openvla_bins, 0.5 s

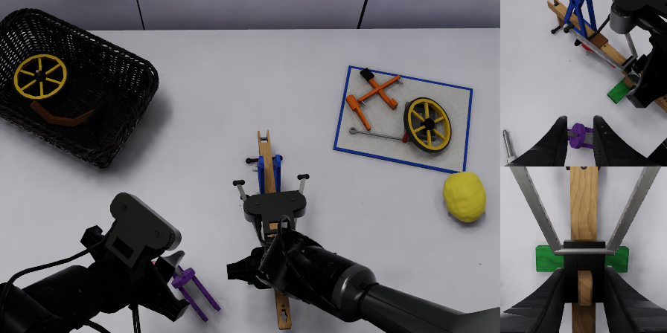R 42 141 876, 0 15 99, 99 -10 2, 26. L -102 108 752, 41 -15 90, 78 58 -25, 18. Camera 931, 0 -40 -92

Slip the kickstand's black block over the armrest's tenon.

128 128 129 129 127 128 97 128 128 128 128 128 128 45
